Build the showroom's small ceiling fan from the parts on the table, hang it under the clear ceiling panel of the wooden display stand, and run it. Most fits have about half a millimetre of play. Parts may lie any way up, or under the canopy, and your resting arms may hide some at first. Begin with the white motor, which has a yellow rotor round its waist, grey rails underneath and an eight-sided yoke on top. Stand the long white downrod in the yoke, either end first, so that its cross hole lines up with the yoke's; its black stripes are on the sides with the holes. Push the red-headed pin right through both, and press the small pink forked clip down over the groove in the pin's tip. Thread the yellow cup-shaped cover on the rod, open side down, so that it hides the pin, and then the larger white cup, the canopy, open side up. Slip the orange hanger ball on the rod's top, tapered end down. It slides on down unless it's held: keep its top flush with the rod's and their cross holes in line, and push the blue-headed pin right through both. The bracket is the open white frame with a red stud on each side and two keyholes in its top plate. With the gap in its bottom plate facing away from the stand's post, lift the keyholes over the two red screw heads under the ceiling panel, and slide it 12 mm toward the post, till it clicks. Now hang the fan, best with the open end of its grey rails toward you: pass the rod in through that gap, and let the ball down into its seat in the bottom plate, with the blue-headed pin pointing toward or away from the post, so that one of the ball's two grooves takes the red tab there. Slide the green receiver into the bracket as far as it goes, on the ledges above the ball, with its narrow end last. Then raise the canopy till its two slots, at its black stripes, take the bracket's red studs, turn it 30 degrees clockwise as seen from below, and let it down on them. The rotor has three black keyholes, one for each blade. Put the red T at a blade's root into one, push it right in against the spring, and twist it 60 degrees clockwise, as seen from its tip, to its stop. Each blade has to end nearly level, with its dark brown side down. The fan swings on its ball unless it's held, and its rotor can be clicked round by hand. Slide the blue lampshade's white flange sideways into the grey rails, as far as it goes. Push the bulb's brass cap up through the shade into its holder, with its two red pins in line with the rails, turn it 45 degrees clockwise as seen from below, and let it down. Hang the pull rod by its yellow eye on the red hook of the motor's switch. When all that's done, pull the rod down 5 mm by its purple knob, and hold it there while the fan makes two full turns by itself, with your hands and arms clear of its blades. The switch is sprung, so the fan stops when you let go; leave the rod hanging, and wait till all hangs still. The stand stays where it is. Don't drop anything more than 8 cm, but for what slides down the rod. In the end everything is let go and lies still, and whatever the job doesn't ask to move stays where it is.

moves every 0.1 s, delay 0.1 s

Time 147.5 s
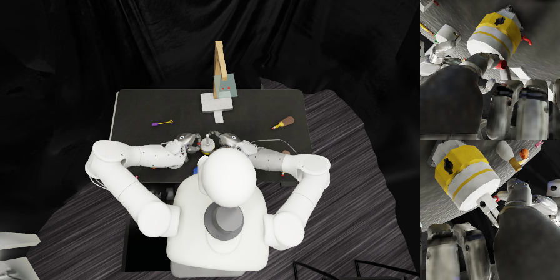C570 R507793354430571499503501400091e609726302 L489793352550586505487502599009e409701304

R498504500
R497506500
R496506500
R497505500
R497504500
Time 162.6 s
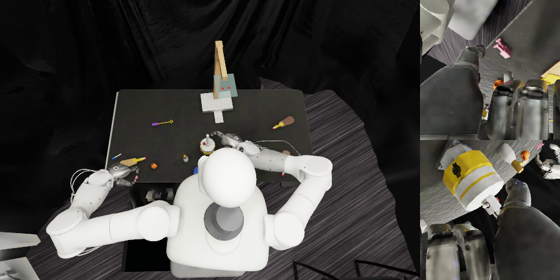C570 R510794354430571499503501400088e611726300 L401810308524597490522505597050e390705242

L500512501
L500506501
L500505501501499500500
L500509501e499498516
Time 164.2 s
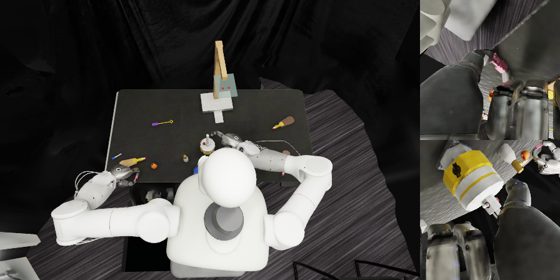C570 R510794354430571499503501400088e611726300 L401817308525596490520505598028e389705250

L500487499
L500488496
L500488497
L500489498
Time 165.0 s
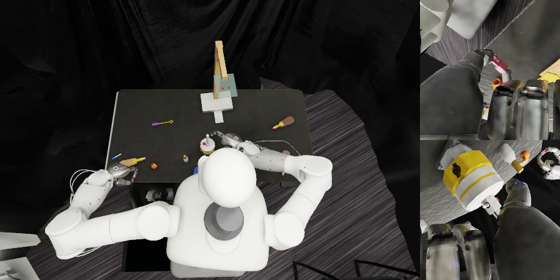C570 R510794354430571499503501400088e611726300 L400808308524597490520505598027e390703241

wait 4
L501500501e500501500
L504500505501499500490e500503499
L509500511502497499490e501506498
L513499518504496499490e501509498
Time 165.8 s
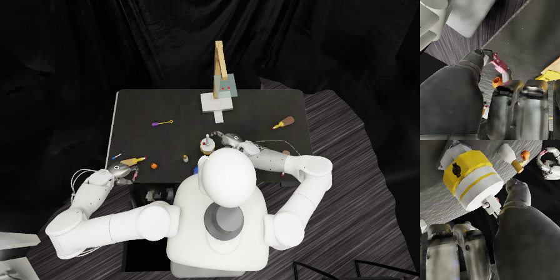C570 R510794354430571499503501400088e611726300 L402808309525596491519504598027e390704241

L517497523505496499490e501512498
L522496528506496498490e502515499
L527494533507495498490e502518501
L532491537507495497490e503520502
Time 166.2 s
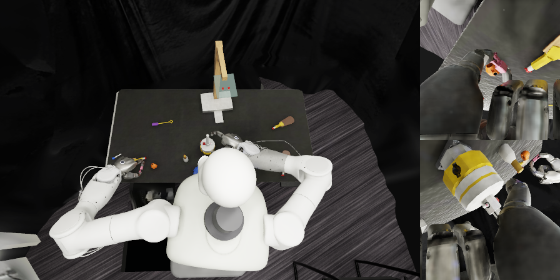C570 R510794354430571499503501400088e611726300 L410807320527596501512496599027e391710241

L536487539508496496490e504522505
L541482542509496497490e504523507
L545478544509496497490e505524511
L548473545510497496490e506525515
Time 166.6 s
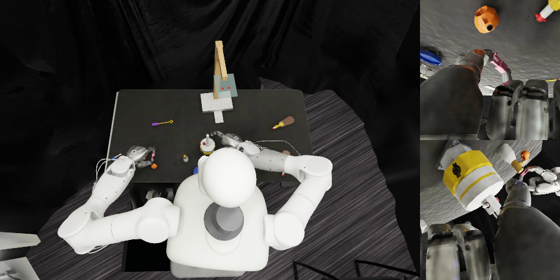C570 R510794354430571499503501400088e611726300 L427801338531594514505483598027e393719243

L550468544511499496490e507524518
L552463541511499496490e508522522
L552458538510500496490e508520524
L552454535511501497490e509518527
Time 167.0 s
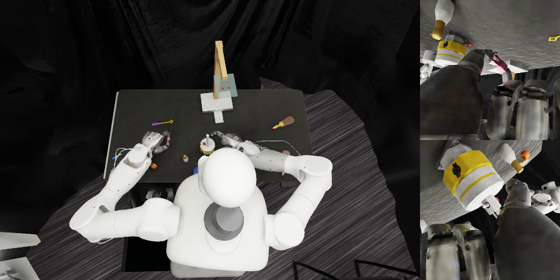C570 R510794354430571499503501400088e611726300 L449787357536588530502468595028e396729252

L551452529511501498490e509514528
L547451524510501498490e509511528
L543452519510501499490e509508528
L540455514510502499490e509505526
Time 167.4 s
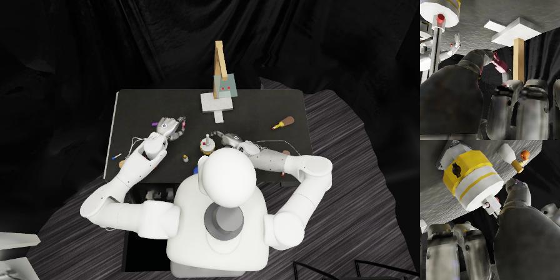C570 R510794354430571499503501400088e611726300 L470766369539582542502453588028e399735264

L535459510509502499490e508503524
L529464506508501500490e507501521
L522471504507501500490e506500517
L516479502505501500490e504499512
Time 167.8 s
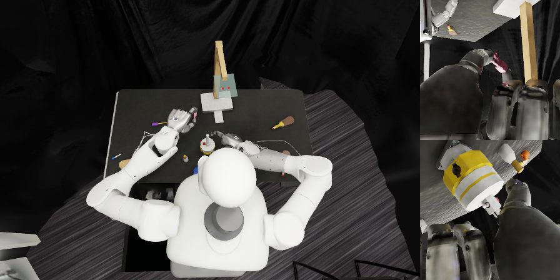C570 R510794354430571499503501400088e611726300 L484750373541575552504442581028e402736273

L509488501e502499507
L503496501e501500503
hold
hold
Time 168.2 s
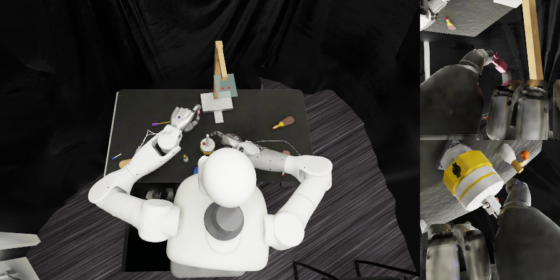C570 R510794354430571499503501400088e612726300 L488745373541574554505439579028e403736276

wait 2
R502492506500503502500e502498499
R506472521498509507500e506493497
R513449536497515513500e510487495
R518435541497518516500e513483492
R520433538496517517500e513483492
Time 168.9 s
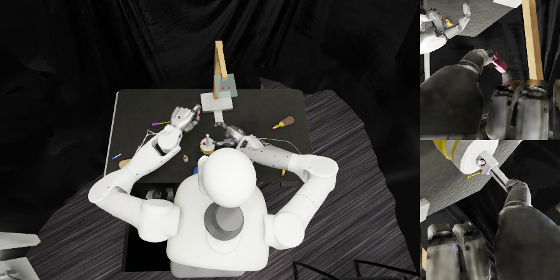C570 R514778364421561509486496401088e614722299 L488745373541574554505439579028e403736276

R519442530497514515500e511486492
R512462517499509510500e507491495
R505486506499503503500e502497498
R501499501
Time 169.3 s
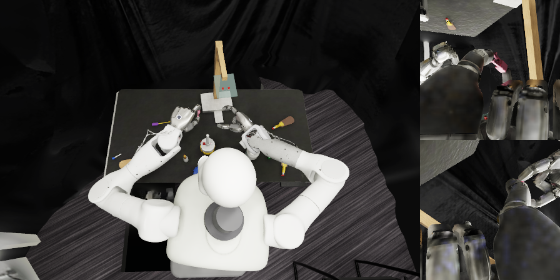C570 R520758375414546521471488405088e618717296 L488745373541574554505439579028e403736276

hold
hold
hold
R499499501499501501500e500501500
R496497501497502504500e498500502
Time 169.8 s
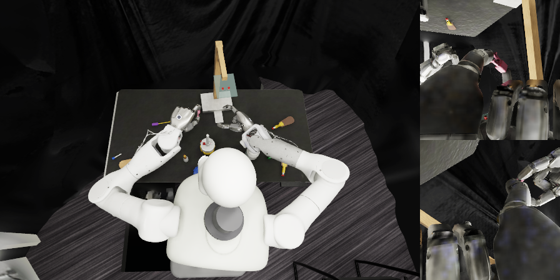C570 R520758375414546521471487405088e618717296 L488745373541574554505439579028e403736276

R493493501494503507500e497499504
R489490501491504509500e495499505
R486489501488504511500e494500507
R483488500486504512500e493499508
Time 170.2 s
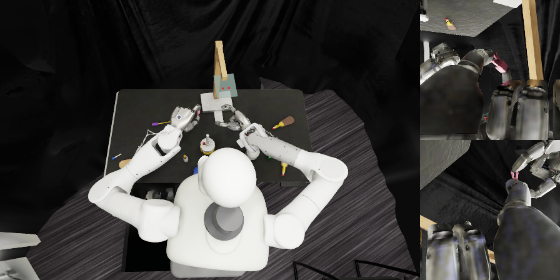C570 R516755375410538520468473409088e617717298 L488745373541574554505439579028e403736276

R482488499485505513500e492499508
R481488497484505514500e492499508
R479489495483504513500e491499508
R479489493483503512500e491499508
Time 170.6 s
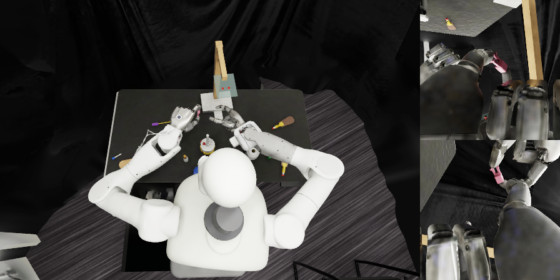C570 R508750374405525519470445422088e613716301 L488745373541574554505439579028e403736276

R481490492483502511500e492499507
R483492492485501509500e493499506
R485493492488501508500e494499505
R489495493491501506500e496499504
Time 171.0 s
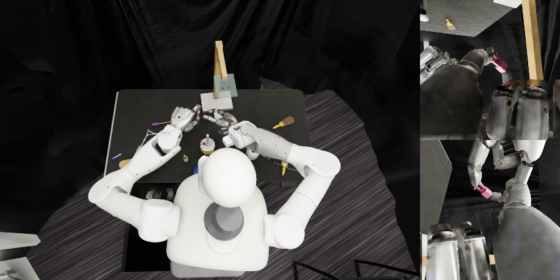C570 R500746370402514517478423440088e610716304 L488745373541574554505439579028e403736276

R493497496495500503500e497499502
R497499499e499500501
hold
hold
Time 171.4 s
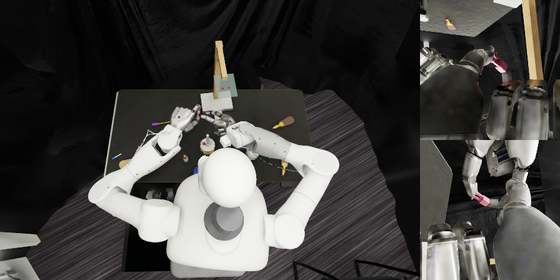C570 R497745368402512516481419445088e609716305 L488745373541574554505439579027e403736276

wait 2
R498500504500501500460
R495500507499501499460
R496500505499501499468
R496500505500501500484
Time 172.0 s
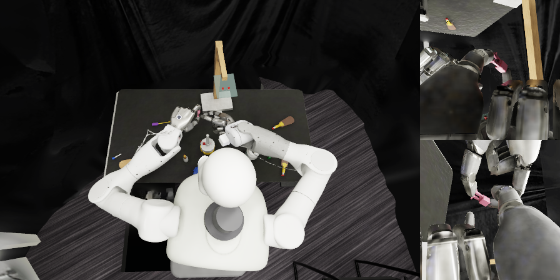C570 R496745370402513517480418446042e607716306 L488745373541574554505439579027e403736276

R496500506500501500495
R496500505e494491505
R497500503e496489504
R497499503
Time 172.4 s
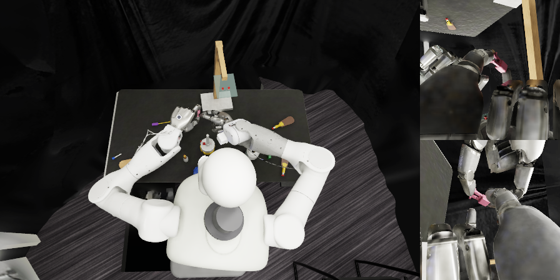C570 R495745372402513518479418446031e605714307 L488745373541574554505439579027e403736276

R496500503
R496499503
R497499503
R497500502
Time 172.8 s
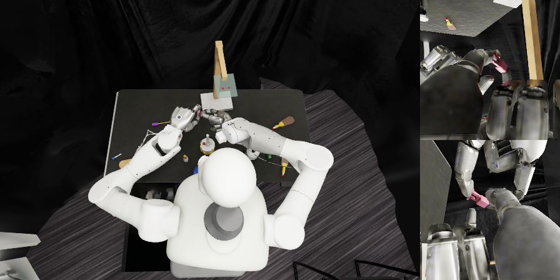C570 R493745373402513518479418446031e603713309 L488745373541574554505439579027e403736276

R497500502
R497500503
R496500503e496493503
R496500502e496492503
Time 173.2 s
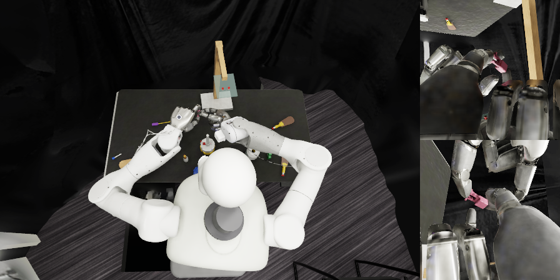C570 R492745374402513518479418446031e602713309 L488745373541574554505439579027e403736276

R497499502
R498499502
R497499503500500500494
R497500503500500500494
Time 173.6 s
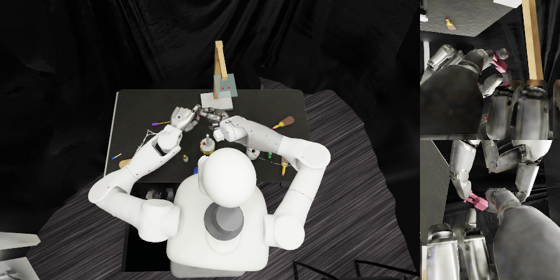C570 R491745376403513518479418446029e600711310 L488745373541574554505439579027e403736276

R497500501500500500489
R498500501500500500492
R499500501500500500482
R500500500500500500485
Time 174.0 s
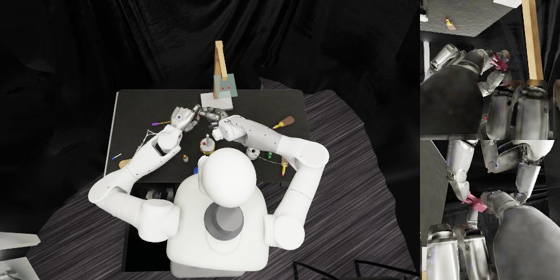C570 R490745376403513518479419446013e599711311 L488745373541574554505439579027e403736276

R500500500500500500493
R500500500500500500493
R500500500500500500493
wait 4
L500500500500500500525
L500500500500500500525
L500500500500500500518
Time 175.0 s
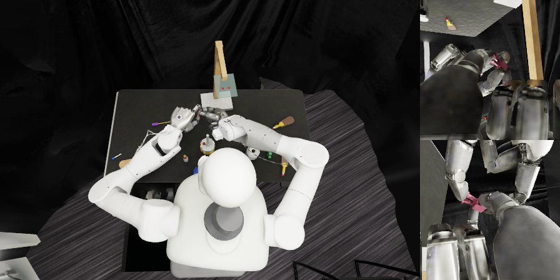C570 R490745376402513518479419446010e599711311 L488745373541574554505440579036e403736276

L500500500
hold
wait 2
L496496498
L492492496
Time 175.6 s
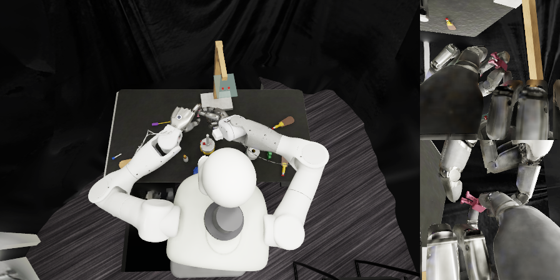C570 R490745376402513518479419446010e599711311 L487745373541574554505439579046e403736276

L490491495
L492492495
L492493495e496498492
L491492495e496498491
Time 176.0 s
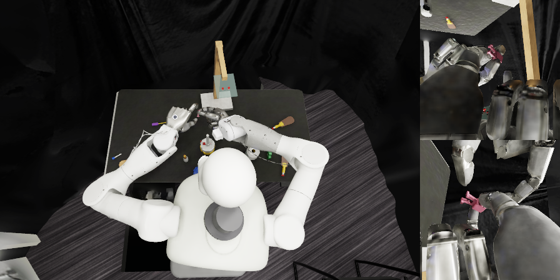C570 R490745376402513518479419446010e599711311 L484741371541574554505439579046e400732274

L491493495
L494494496
L497496497
L498499499
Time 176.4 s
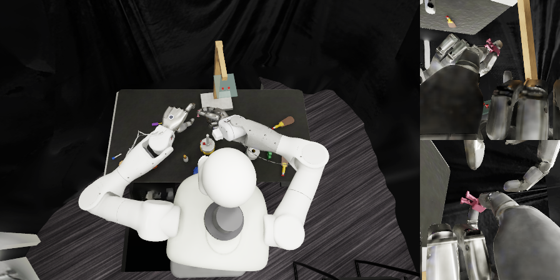C570 R490745376402513518479419446010e599711311 L481738369541574554505439579046e398730271

hold
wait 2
R501501501501500501493e501503499
R504504505505500501493e502509498
R508508510509501501493e504517497
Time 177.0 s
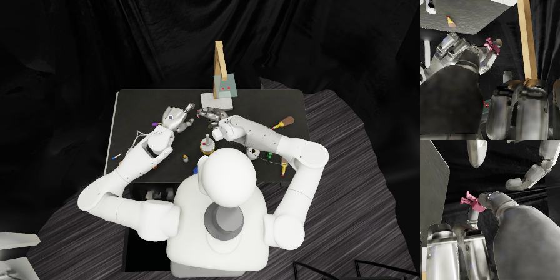C570 R490746377402512518480419444010e599713311 L480738369541574554505439579046e398730270

R512512512513501501493e505524494
R515517511516501501493e506529492
R518522508518501501493e507532489
R519526503519500499493e507534485
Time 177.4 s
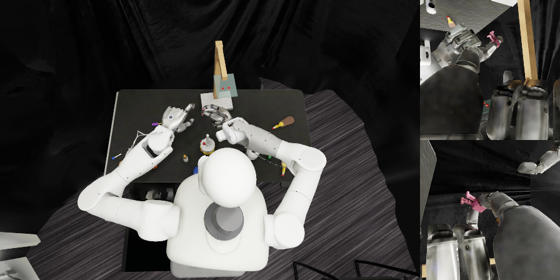C570 R495752382402505522480433428010e602723308 L480738369541574554505439579046e398730270

R519531496519498498493e507534483
R518534488518497497493e507533480
R517536482517496496493e507531478
R515537477515495496493e506527479
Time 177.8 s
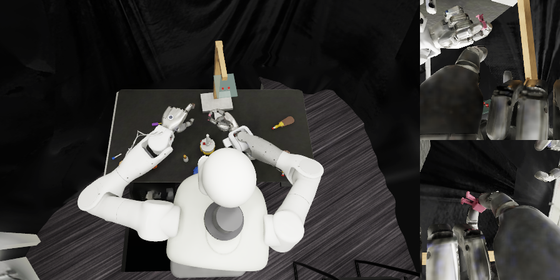C570 R503765380402502519482458411010e605738300 L480738369541574554505439579046e398729270

R512535475512495496493e505522480
R509529476510495496493e504517483
R506522480507496497493e503512487
R503513487504498498493e502507492
